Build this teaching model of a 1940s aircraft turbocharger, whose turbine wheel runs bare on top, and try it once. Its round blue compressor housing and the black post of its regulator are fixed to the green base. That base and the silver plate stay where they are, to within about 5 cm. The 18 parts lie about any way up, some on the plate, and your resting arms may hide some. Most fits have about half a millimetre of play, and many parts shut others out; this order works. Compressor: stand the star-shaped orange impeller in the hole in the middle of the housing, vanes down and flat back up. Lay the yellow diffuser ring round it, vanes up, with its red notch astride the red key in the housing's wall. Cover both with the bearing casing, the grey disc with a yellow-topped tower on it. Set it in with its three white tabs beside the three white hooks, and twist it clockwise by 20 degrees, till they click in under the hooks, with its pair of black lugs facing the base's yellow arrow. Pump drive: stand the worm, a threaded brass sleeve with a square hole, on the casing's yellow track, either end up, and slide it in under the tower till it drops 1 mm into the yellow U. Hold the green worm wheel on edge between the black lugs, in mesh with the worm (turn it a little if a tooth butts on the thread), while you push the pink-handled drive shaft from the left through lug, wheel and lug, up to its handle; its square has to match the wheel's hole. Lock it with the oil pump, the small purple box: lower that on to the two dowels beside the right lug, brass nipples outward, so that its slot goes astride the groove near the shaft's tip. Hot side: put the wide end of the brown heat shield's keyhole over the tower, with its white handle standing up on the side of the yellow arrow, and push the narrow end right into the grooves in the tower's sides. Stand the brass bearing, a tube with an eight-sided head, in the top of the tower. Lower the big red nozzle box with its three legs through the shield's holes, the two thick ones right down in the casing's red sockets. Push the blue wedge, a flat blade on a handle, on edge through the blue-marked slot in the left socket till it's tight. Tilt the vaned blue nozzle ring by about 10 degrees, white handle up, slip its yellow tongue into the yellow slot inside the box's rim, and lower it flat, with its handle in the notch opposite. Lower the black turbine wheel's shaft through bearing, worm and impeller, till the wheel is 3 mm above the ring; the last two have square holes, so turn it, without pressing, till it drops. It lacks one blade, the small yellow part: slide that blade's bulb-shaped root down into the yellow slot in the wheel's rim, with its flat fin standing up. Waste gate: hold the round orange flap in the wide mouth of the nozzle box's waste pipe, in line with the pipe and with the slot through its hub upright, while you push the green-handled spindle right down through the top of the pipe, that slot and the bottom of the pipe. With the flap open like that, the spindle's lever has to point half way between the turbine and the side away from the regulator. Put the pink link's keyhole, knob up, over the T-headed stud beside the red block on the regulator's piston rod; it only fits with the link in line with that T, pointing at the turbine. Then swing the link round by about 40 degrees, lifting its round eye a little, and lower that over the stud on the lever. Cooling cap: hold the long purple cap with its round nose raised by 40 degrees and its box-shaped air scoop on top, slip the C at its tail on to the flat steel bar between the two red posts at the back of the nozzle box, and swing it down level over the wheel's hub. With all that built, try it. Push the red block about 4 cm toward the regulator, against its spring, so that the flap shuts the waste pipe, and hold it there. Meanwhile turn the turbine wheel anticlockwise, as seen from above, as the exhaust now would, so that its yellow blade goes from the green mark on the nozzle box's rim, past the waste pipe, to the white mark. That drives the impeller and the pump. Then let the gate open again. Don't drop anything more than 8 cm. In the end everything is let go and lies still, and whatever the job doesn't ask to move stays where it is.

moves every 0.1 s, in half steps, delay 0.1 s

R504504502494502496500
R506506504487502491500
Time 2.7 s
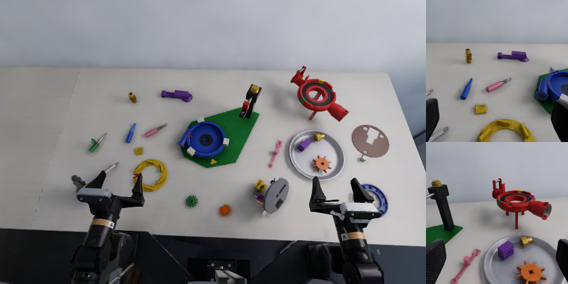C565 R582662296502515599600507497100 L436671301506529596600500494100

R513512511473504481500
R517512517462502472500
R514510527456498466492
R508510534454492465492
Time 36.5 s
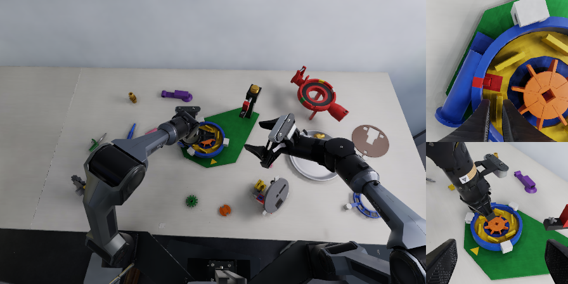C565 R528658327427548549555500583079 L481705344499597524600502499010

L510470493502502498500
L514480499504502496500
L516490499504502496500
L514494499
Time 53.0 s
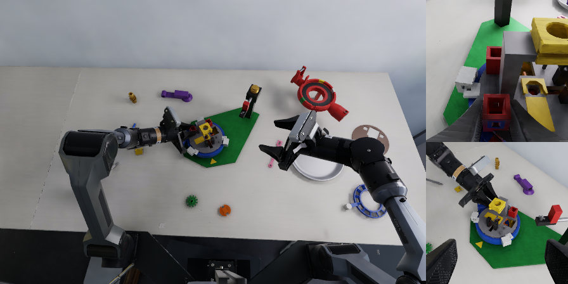C565 R537647321427548548555500584079 L482703353579550536542499409022

L512500503498534500490
L508500504500520500490
L502500506502508502490
hold
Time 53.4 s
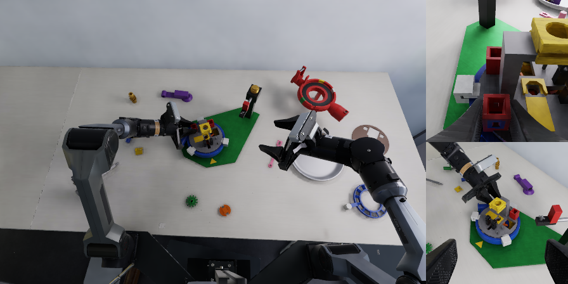C565 R537647321427548548555500584079 L483703355583550526531499405022

hold
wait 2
L502500500500502502514
L502500500500502500512
L500500500500500500507
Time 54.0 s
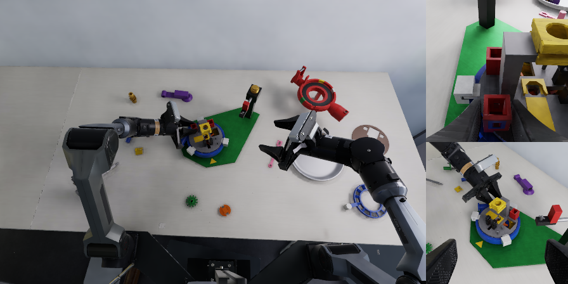C565 R537647321427548548555500584079 L483703356583550526530500405033

L500504496
L500504496
L500504496
L500504496
L498504496
L494500494
L490496493498502500500
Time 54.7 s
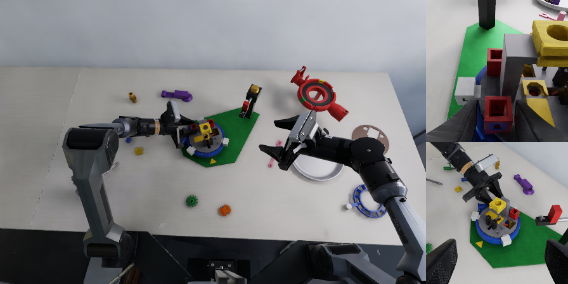C565 R537647321427548548555500584079 L483703355583550526530500405033

L479486487
L467476484
L461470490
L462468496502498500500
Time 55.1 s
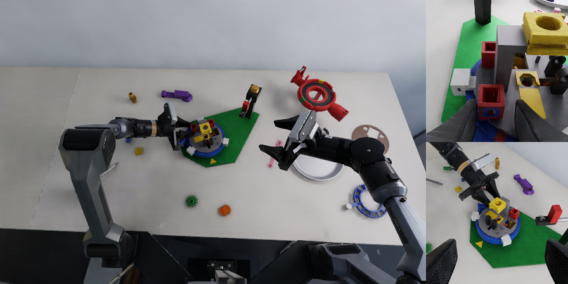C565 R537647321427548548555500584079 L479702353583551524528499404033

L476476499
L488482501
L496486500
L498488500
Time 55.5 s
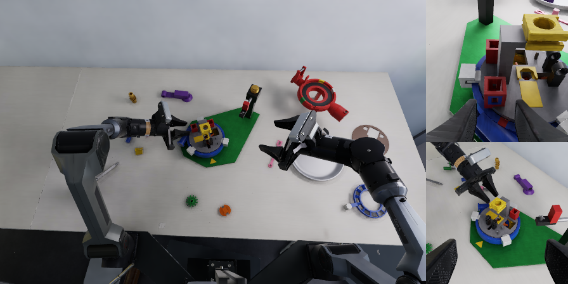C565 R537647321427548548555500584079 L477700353583551525529499404033

L498488500
L498488500
L498490500
L498494500
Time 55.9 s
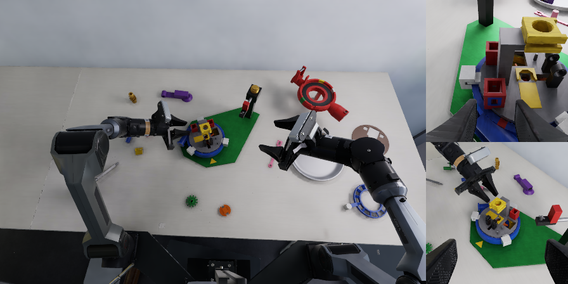C565 R537647321427548548555500584079 L476699353583550525529500404033

hold
hold
hold
L477500521502484500500
L456500541502470500500
